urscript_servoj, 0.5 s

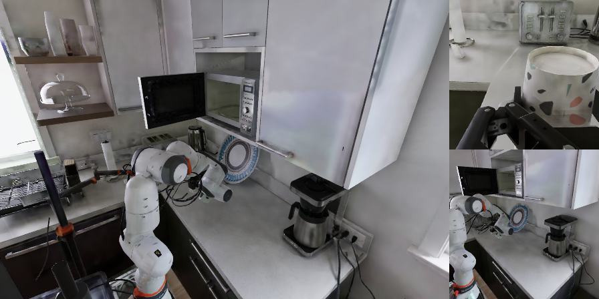R joints 12 5 9 -135 98 112 39, 447 398 160, -1 98 -20, 100 1 0, 72. Camera -135 -655 897, 56 72 -40, 79 -62 0
servoj([0.2061, 0.0935, 0.1568, -2.3607, 1.7083, 1.9591, 0.6751])
rq_move(43)

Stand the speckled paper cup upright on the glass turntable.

servoj([0.2092, 0.0893, 0.1572, -2.3615, 1.7072, 1.9667, 0.6778])
